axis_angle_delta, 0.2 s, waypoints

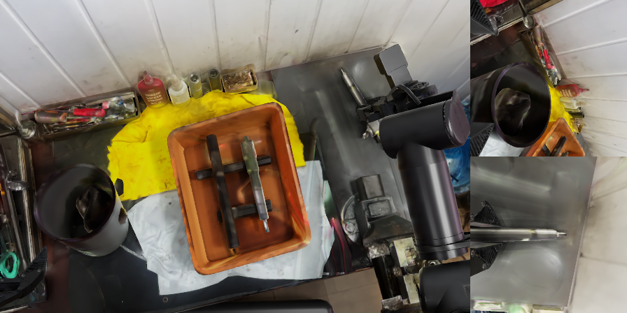R 571 -238 14, 36 19 -91, 46 -89 -1, 21. L 267 441 192, 74 -30 -60, -40 -92 -2, 103. Camera 170 65 1073, 26 0 -97, 0 -100 0

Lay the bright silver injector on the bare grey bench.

right position: -0.2 -0.1 -0.5; rotation: -0.93 0.35 -0.14 0.2; gripper: 4.7
